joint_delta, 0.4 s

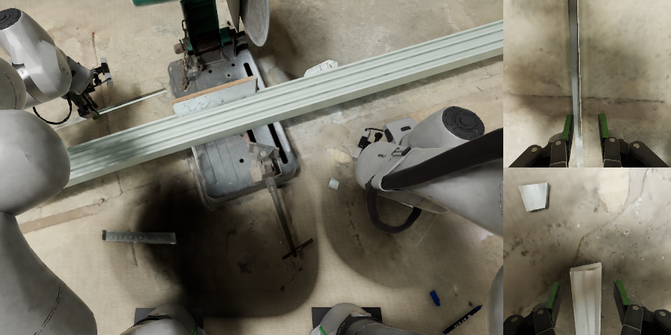R joints -1 4 -15 -157 4 161 -81, 385 -334 45, 1 0 -100, 90 -44 1, 65. L joints 22 37 1 -101 -1 137 92, 602 482 36, -2 -1 -100, -91 -41 2, 33. Camera 157 12 828, 32 0 -95, 0 -100 0

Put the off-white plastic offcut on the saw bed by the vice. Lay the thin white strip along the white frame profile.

L504500495507509500508501
